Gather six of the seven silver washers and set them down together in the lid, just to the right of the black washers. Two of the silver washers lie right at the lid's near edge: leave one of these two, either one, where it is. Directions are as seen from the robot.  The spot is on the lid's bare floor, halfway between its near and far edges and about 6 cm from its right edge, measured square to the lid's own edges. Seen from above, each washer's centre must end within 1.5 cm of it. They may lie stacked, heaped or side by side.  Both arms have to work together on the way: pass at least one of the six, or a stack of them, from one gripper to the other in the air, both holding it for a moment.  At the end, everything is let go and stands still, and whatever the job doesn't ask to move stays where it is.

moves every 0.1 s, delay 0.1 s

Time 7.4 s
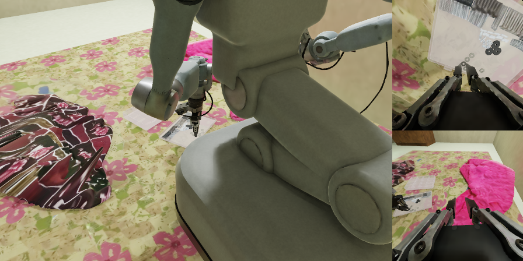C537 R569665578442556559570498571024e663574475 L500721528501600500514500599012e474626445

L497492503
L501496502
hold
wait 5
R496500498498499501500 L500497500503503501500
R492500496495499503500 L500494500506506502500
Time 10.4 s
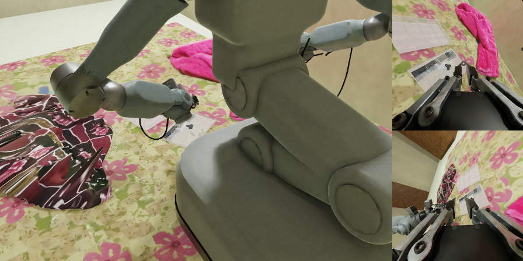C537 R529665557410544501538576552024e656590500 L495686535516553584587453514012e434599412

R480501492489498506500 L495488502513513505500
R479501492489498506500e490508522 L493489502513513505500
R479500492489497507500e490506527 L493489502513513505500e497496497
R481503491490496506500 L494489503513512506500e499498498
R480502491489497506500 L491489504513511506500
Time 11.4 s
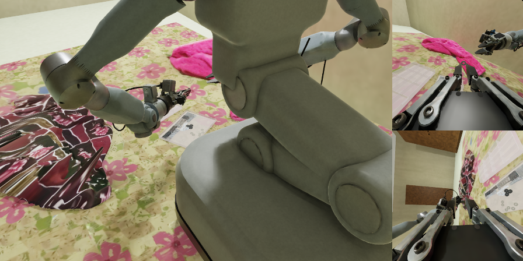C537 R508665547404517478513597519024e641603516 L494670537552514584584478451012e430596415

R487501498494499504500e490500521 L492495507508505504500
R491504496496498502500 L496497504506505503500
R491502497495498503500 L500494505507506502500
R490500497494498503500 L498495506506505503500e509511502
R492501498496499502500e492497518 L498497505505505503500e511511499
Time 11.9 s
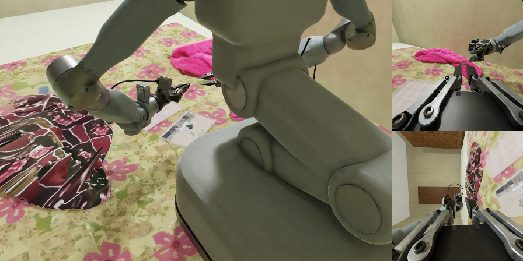C537 R502665544404507474505600508024e634606522 L493666539563505578578491438012e432599418

R494501499497500502500e495493521 L497497504504503501500
R495503496498498501500 L499499504504503501500
R494502497497498501500 L501499504504503502500
R492500498496499502500 L501499506504503502500e513512503
R495500499e495496514 L500499504503503501500e515513498
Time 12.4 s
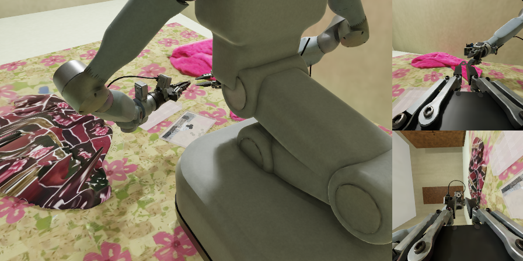C537 R498665543404502472502600502024e631606527 L494665541569501573573498431012e435603419

Re499493514 L497500503
R501502500 L496502501
L499502500
hold
hold
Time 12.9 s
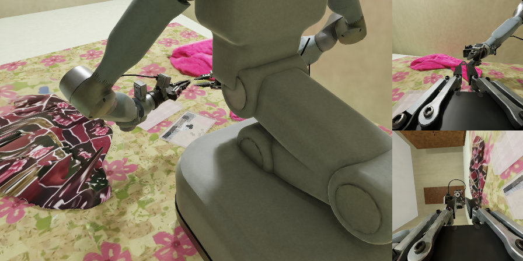C537 R497665543404501472501600500024e629605531 L493664542570500572572500430012e438606419

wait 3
R496498500
R492496500
R491495500
R492495500e497494513
R493497500e496493515
R494501496
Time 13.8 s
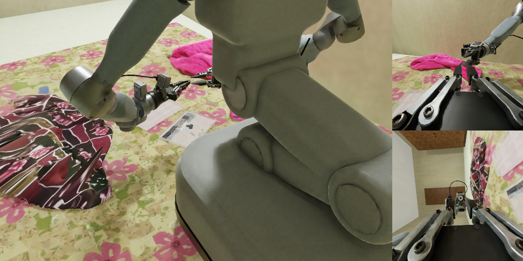C537 R494663544404500473501600500024e628605533 L493664542570500572572500430012e439606419

R494501496
R495500498
R497500499e498495509
Re498495509
hold
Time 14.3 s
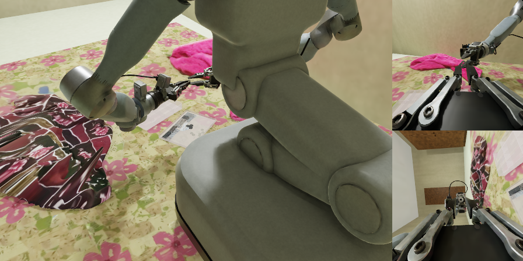C537 R491663543404500472501600500024e627604536 L493664542570500572572500430012e439606419

hold
hold
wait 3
R500500500500500500484
R500500500500500500484
R500499500500500500490
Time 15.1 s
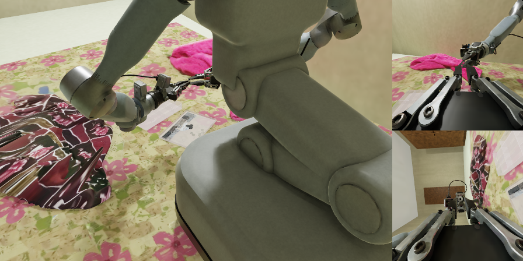C537 R492664543404501472501600500015e626603537 L493664542570500572572500430012e439606419

hold
hold
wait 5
L500500500500500500513
L500500500500500500513
L500500500500500500510
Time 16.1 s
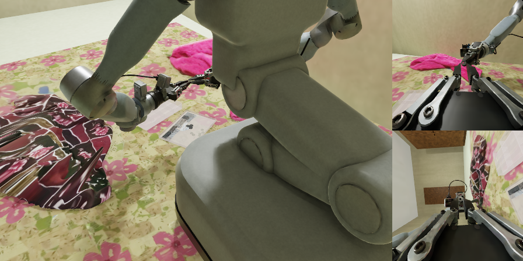C537 R492663542404501472501600500012e627603537 L493664542570500572572500430018e439606419

hold
hold
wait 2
R503501501 L496500495
R506501502 L492500491
R508505503503500496500 L487498488498496501500
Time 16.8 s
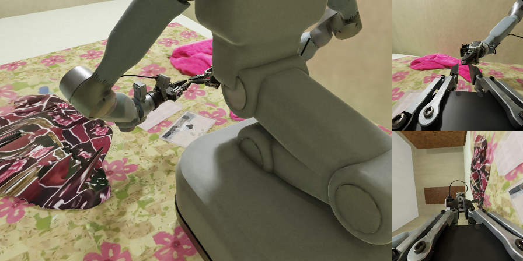C537 R492663543404500472500600500012e627603537 L493664541570500572572500430024e438605417

R509508502506500494500 L485495487496493501500e504492468
R507511503509500492500e510484510 L483492480494491501500e505487458
R506516502511499489500e509484511 L477490478494487501500
R504511500508499492500 L481492482496491501500
R502511500509499492500 L485493481495492501500
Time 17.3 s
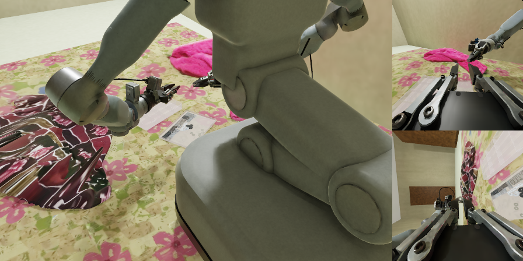C537 R496669545405517474514598513012e631597540 L482663532557509582582496443024e438597402

R503517501511499490500 L477494481494488501500e499475468
R502511502508500492500 L483495482495491501500e503481473
R501512501508500492500 L483496482495491501500
R502516501511500490500 L476496480494489502500
R501512500509499492500 L482498482494491501500
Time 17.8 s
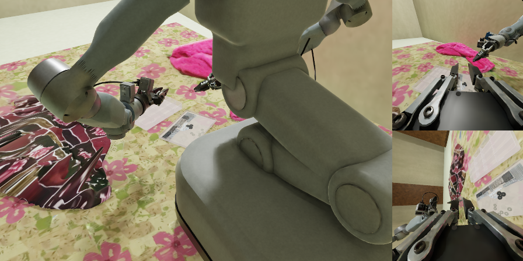C537 R498677547410537479531591530012e634594541 L470662523540519590592494460024e437586390

R500511499508499493500 L483498483494491501500e500479483
R501517502510500490500 L477498481494489501500e500475482
R501513500508500492500 L481498483495491501500
R500511500509499492500 L482499483494491501500
R501517502511499490500 L476499481493488501500
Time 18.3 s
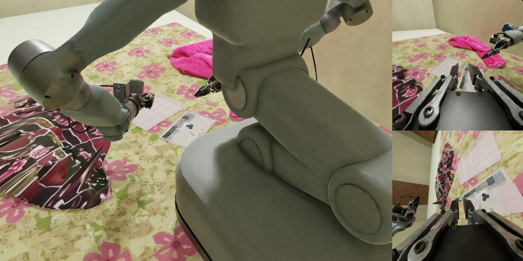C537 R499685548417554486544578544012e634593541 L458662514523530593597493478024e434573383

R499512500508499492500 L482499484495491501500
R498512498508500492500 L484499484495492501500e498481494
R500516500511500490500 L476500481494489502500e496478495
R498512497508499493500 L480500484495491501500
R498512498508499493500 L483501484494491501500
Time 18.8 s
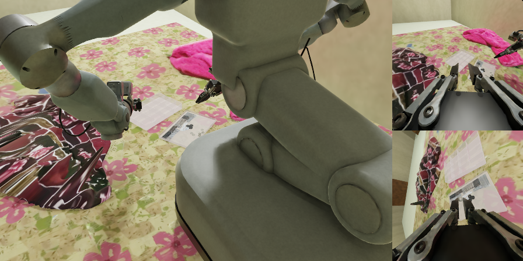C537 R500693550428569497556561556012e632595542 L445663505504541591600495498024e431562381

R500517502510500490500 L476501482493488502500
R498512498508499492500 L483500485495491501500
R498512498508499492500e489513494 L483501484495491501500
R500516501510500490500e487515493 L477501482494489501500
R498514497508500492500 L482500485495492501500
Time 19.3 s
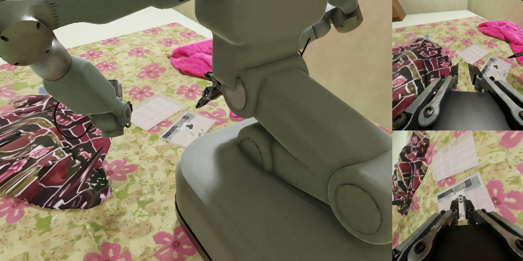C537 R500701552440579510564540565012e627600541 L433664495485550585598499518024e426552384

R499516497509499491500 L486500489496493501500e497490503
R501520499511499489500 L487501490496493500500e498493501
R499514498507500493500 L492500494497496500500
R500512498506500494500 L499500498
R502512502507500493500
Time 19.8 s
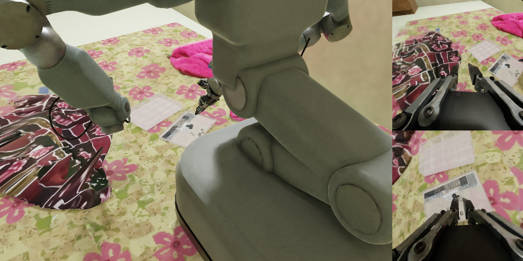C537 R500708552453585523569520570012e619607538 L426665490475556579596502529024e424547386

R499511497506499493500
R500509499505499494500
R500508499504500496500
R501508501504500496500
R500508500504500496500
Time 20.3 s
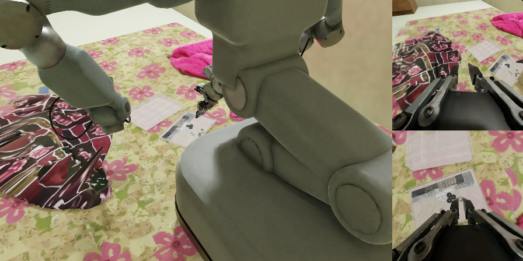C537 R500713552461587532570506571012e613611537 L426665490475556579596502529024e424547386

R500508499504499496500
R500506498503499497500
R501503499e498504494 Le504502495
Re500503495 Le504502495
hold
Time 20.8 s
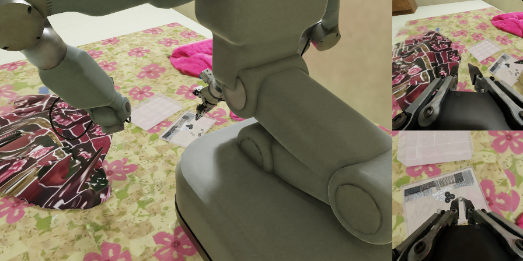C537 R500715552465587536570499571012e610613535 L426665490475556579596502529024e424547385

hold
hold
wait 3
R497503504
R495506507
R496505509
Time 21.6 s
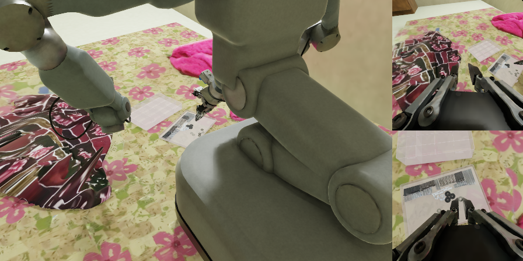C537 R500716552465587535570499571012e609613534 L426665490475556579596502529024e424547385

R497504508
R497505507
R496505506
R497505506
R498503505
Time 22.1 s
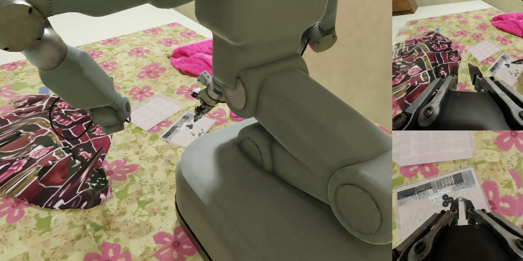C537 R498719555465587535570499571012e607614535 L426665490475556579596502529024e424547385

R499503504
R499503502
R499502501
hold
hold
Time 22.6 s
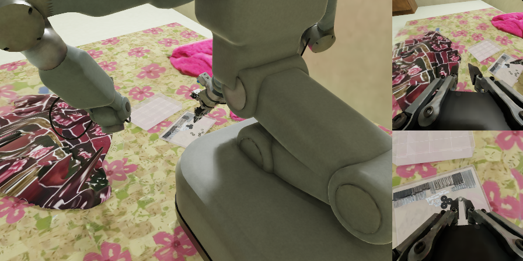C537 R498721556465587535570499571012e606614535 L426665490475556579596502529024e424547385

hold
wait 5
R500500500500500500510
R500500500500500500510
R500500500500500500507
hold
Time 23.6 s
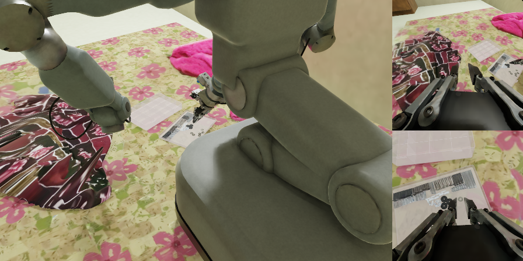C537 R498721556465587536570499571019e606614535 L426665490475556579596502529024e424547385

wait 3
R499497501
R499495501
R499492498497504498500
R500491495494508497500
R495491489491511497500
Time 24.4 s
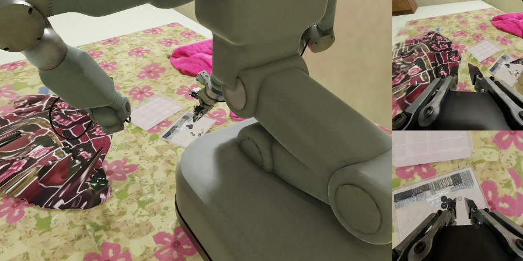C537 R498719556468588535573499568020e605615534 L426665490475556579596502529024e424547385

R497494483490512495500
R496495482490512495500
R496497482489513495500
R497499483489513495500
R497500484490513495500
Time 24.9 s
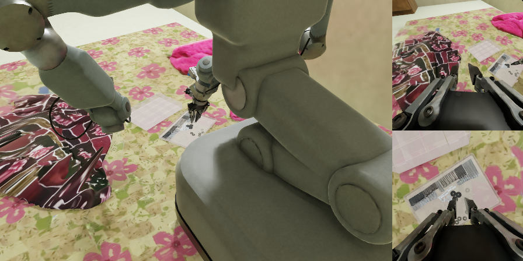C537 R496716547483596523586503550020e597619529 L426665490475556579596502529024e424547385

R498501483490513494500
R498501484490512495500e481502499
R499501491494508497500e488498506
R500501497496506497500
R499502492495506497500
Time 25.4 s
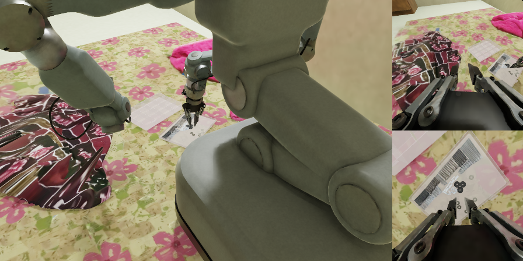C537 R496716540494599511595502533020e588621527 L426665490475556579596502529024e424547385

R498502492495506498500
R499502494495506498500
R500502497497504498500e494496510
R500503497497504498500e493495513
R501504498497504497500
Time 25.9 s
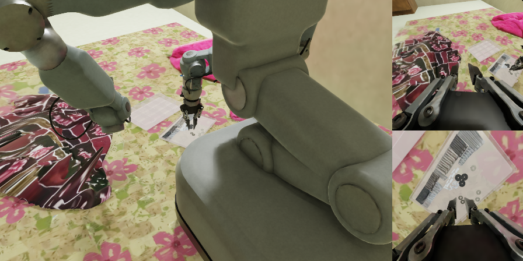C537 R495717536499600503597501523020e584621527 L426665490475556579596502529024e424547385

R501504498497504498500
R500501498
Re500497506
Re500497506
hold
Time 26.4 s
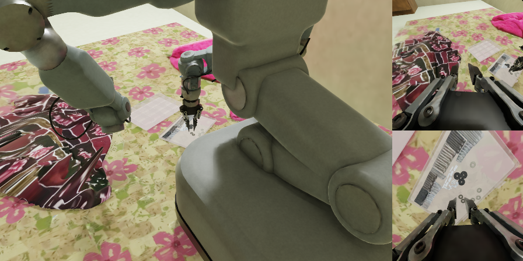C537 R495718536501600500598499519020e582620529 L426665490475556579596502529024e424547385

hold
hold
R501503499
R501506498
R502507498
R501506498e497496508
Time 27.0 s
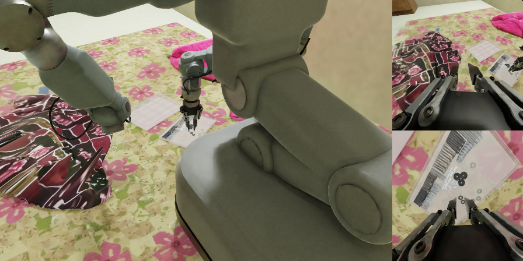C537 R495720536501600500598499519020e582620530 L426665490475556579596502529024e424547385

R501504498e497494511
R501502503
R501503502
R501503500
R500502499500499500488
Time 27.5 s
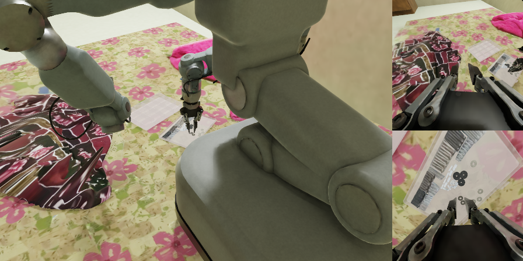C537 R495721535501600500598499519020e581619533 L426665490475556579596502529024e424547385

R500501499500499500488e498497506
R501501500500500499492e498497505
R501501502
hold
hold
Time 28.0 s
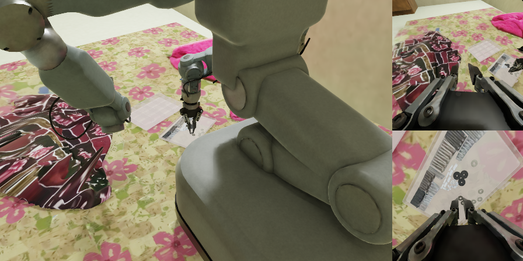C537 R495721535501600500598499520012e581618534 L426665490475556579596502529024e424547385

R500496501
R498492503
R499488510500504500500
R501487517500508501500e504493513
R504491526500512501500e506492515
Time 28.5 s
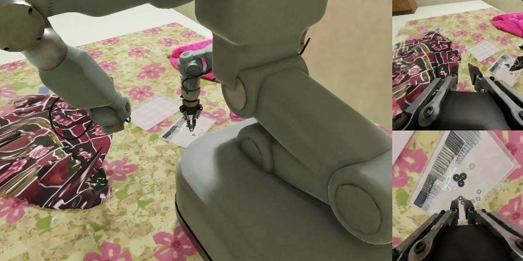C537 R495718537501600499599499516012e581617535 L426665490475556579596502529024e424547385

R505495531501512500500
R505497525501510500500
R505501519500509500500
R504503516500508500500
R503504515500507500500e499494509
